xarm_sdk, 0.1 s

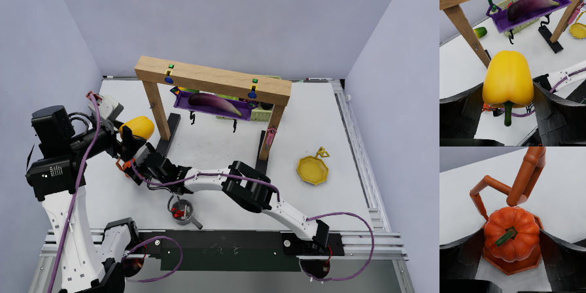R 279 323 51, 51 82 -25, 86 -51 6, 81. L 211 241 360, 73 -59 -34, -63 -77 -1, 68. Camera -172 21 944, 51 -1 -86, 0 -100 1
right.set_servo_cartesian([278.5, 323.2, 50.5, 167.4, -75.1, 71.5])
right.set_gripper_position(750)
left.set_servo_cartesian([211.0, 240.6, 360.5, -177.9, -70.0, -41.3])
left.set_gripper_position(629)

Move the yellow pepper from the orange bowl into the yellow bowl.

right.set_gripper_position(415)
left.set_servo_cartesian([211.0, 240.6, 360.5, -177.7, -70.0, -41.5])
left.set_gripper_position(249)
